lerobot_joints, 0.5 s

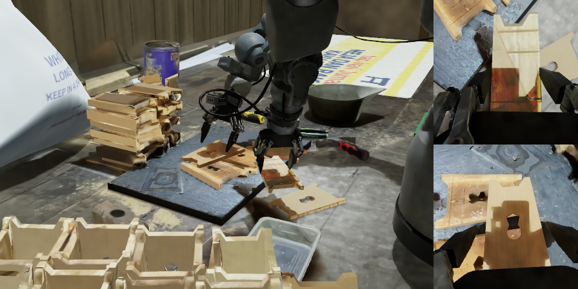R joints -5 81 -80 36 53 -8 -32, 553 31 63, 13 50 -85, 97 -25 0, 99. L joints 18 -36 71 -103 -64 33 -16, 317 144 99, 21 -26 -94, -77 -64 1, 66. Camera -52 1023 551, 47 -79 -38, -86 -51 0
{"right_j1.pos": -4.9, "right_j2.pos": 80.9, "right_j3.pos": -79.6, "right_j4.pos": 36.1, "right_j5.pos": 53.1, "right_j6.pos": -7.6, "right_j7.pos": -31.6, "right_grip.pos": 97, "left_j1.pos": 17.8, "left_j2.pos": -36.0, "left_j3.pos": 70.6, "left_j4.pos": -102.9, "left_j5.pos": -64.2, "left_j6.pos": 32.7, "left_j7.pos": -15.7, "left_grip.pos": 65}

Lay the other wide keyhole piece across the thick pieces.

{"right_j1.pos": -9.0, "right_j2.pos": 68.0, "right_j3.pos": -74.1, "right_j4.pos": 74.6, "right_j5.pos": 54.5, "right_j6.pos": -29.0, "right_j7.pos": -5.6, "right_grip.pos": 97, "left_j1.pos": 19.8, "left_j2.pos": -32.8, "left_j3.pos": 59.6, "left_j4.pos": -99.0, "left_j5.pos": -86.6, "left_j6.pos": 29.6, "left_j7.pos": -29.1, "left_grip.pos": 24}
